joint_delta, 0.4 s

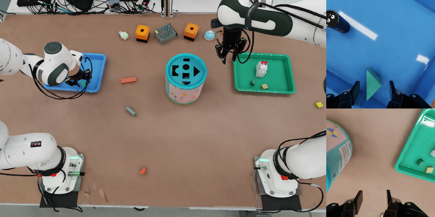R joints 20 13 8 -104 1 96 11, 449 -285 242, -34 -14 -93, 29 -96 4, 47. L joints 9 10 -13 -152 22 164 -52, 439 490 34, 8 5 -100, 45 -89 -1, 58. Camera -98 3 1024, 36 2 -93, 1 -100 -2

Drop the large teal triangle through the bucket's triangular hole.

R460394467308525669464501 L496502508498513510495443
